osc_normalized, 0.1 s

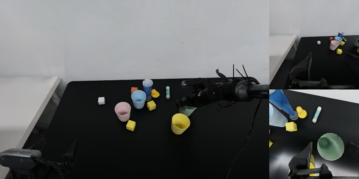R 398 -207 85, 42 11 -90, 24 -97 0, 100. L 175 282 205, 93 -10 -35, -10 -99 2, 100. Camera 20 33 629, 66 2 -75, -1 -100 -4

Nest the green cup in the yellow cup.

[0.001, -0.002, -0.001, 0.000, 0.000, 0.000, -0.94, 0.000, 0.000, 0.000, 0.000, 0.000, 0.000, -1.00]
